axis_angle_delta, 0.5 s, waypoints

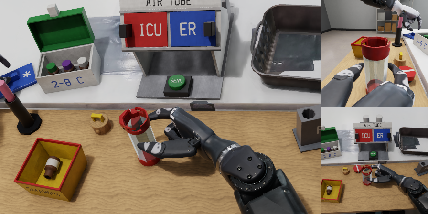R 440 68 54, -21 97 -10, 98 21 -1, 41, tips 8 88 167, 8 148 177, -5 102 119, -25 104 120, -43 106 119. L 582 413 48, 34 -31 -89, 89 42 20, 29, tips -17 88 165, -18 142 176, -2 100 118, 18 103 120, 36 106 119. Camera 18 -210 693, 58 31 -76, 22 -95 -22

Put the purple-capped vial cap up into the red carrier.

right position: 0.0 0.0 0.0; rotation: -0.94 -0.21 -0.26 0.1; gripper: 0.0; thumb: 0.0 0.0 0.0; index: 0.0 0.0 0.0
left position: 1.7 -9.8 4.2; rotation: 0.71 0.17 -0.68 42.4; gripper: 3.5; thumb: 0.0 0.0 0.0; index: 0.0 0.0 0.0; middle: 0.0 0.0 0.0
